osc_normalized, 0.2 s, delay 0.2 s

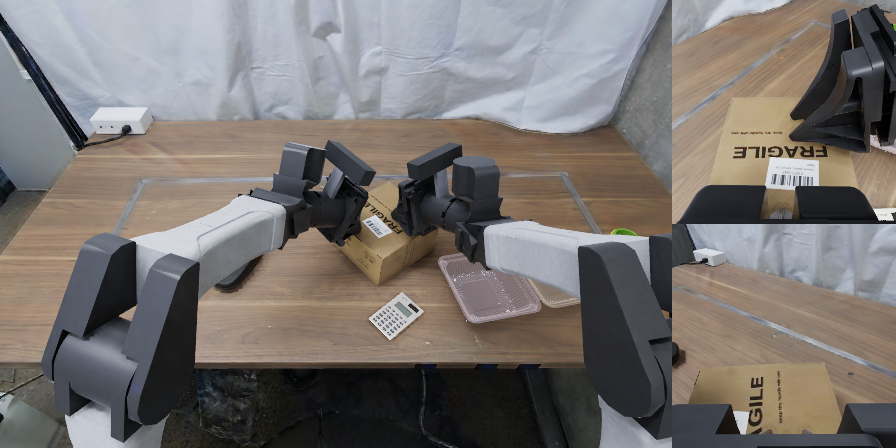R 546 -100 96, 77 52 -37, 56 -83 0, 26. L 504 -10 98, 51 -67 -54, -80 -60 -2, 0. Camera 9 21 638, 69 1 -73, 0 -100 -1

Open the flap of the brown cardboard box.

[-0.002, 0.005, 0.001, 0.002, -0.001, 0.003, 0.29, -0.018, 0.024, 0.002, 0.005, 0.002, 0.002, 1.00]
